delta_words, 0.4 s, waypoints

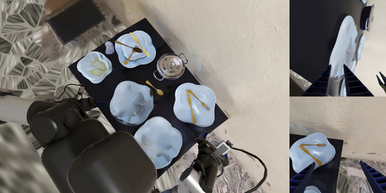R 338 880 9, 54 59 61, 73 4 -68, 103. L -238 1041 227, 81 53 26, 50 -85 17, 30. Camera 1098, 0 97 25, 100 0 0

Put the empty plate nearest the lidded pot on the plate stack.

L right 8 down 23 near 24 tipaway 1 cw 7 tipright 2 open 1
